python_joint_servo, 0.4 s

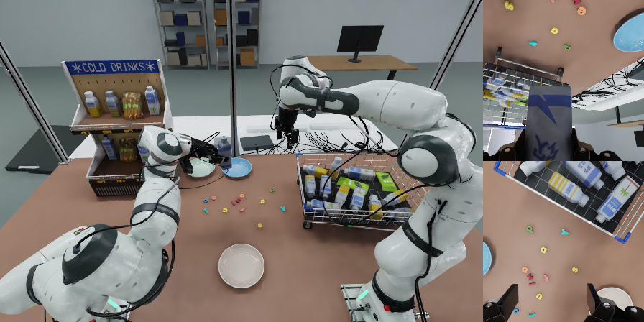R joints 9 2 25 -94 -2 97 103, 482 -208 432, 1 0 -100, -93 -36 -1, 80. L joints 55 -65 -73 -132 -120 104 -94, 470 56 383, 32 -78 -54, 92 39 -1, 49. Camera -361 8 996, 79 -3 -61, -4 -100 0
right.servo_j([0.165, 0.030, 0.430, -1.642, -0.027, 1.690, 1.805])
right.gripper.move(0.080)
left.servo_j([0.967, -1.127, -1.269, -2.296, -2.095, 1.815, -1.633])
left.gripper.move(0.049)

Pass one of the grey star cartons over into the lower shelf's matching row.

right.servo_j([0.075, -0.083, 0.313, -1.991, 0.015, 1.922, 1.233])
right.gripper.move(0.067)
left.servo_j([0.928, -1.159, -1.135, -2.612, -1.970, 1.828, -1.607])
left.gripper.move(0.009)
